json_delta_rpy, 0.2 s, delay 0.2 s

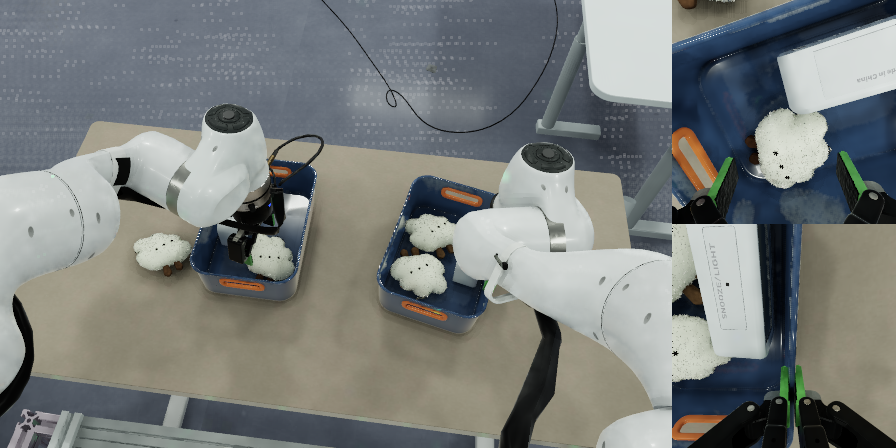R 476 -293 83, 0 0 -100, -22 -98 0, 7. L 510 139 75, 0 1 -100, 96 -27 0, 89. Camera -84 -86 1064, 55 7 -83, 13 -99 0

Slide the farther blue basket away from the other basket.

{"right": {"position": {"x": -18.6, "y": -43.2, "z": -0.1}, "grip": 0.00}, "left": {"position": {"x": -4.5, "y": 34.1, "z": 10.5}, "rotation": {"roll": 0.2, "pitch": 0.1, "yaw": 1.3}}}
